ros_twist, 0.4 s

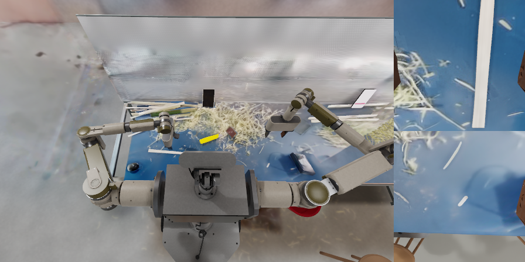R 379 -405 217, 0 0 -100, 2 -100 0, 84. L 388 192 100, 0 -1 -100, -100 9 0, 83. Camera -154 29 1248, 47 0 -88, 1 -100 0

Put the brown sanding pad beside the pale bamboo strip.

right_twist: {linear: {x: -0.002, y: -0.003, z: -0.006}, angular: {x: 0.00, y: 0.00, z: 0.00}}
right_gripper: {position: 0.084}
left_twist: {linear: {x: 0.026, y: 0.035, z: 0.048}, angular: {x: 0.00, y: -0.01, z: 0.00}}
left_gripper: {position: 0.084}
